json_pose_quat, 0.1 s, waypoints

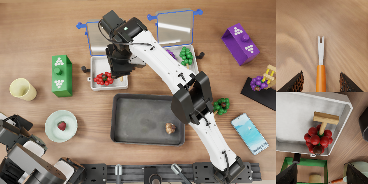R 362 125 118, -11 36 -93, -97 -24 2, 55. L 180 508 61, 46 67 -59, 82 -57 0, 46. Camera 28 34 902, 30 0 -95, -2 -100 -1
{"right": {"position": [0.362, 0.125, 0.118], "rotation": [0.109, -0.771, 0.608, 0.156], "gripper": 0.055}, "left": {"position": [0.180, 0.508, 0.061], "rotation": [0.211, -0.789, -0.415, -0.402], "gripper": 0.046}}

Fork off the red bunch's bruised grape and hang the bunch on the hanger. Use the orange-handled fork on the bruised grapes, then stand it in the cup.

{"right": {"position": [0.362, 0.122, 0.115], "rotation": [0.110, -0.770, 0.609, 0.157], "gripper": 0.058}, "left": {"position": [0.179, 0.507, 0.057], "rotation": [0.212, -0.788, -0.418, -0.399]}}
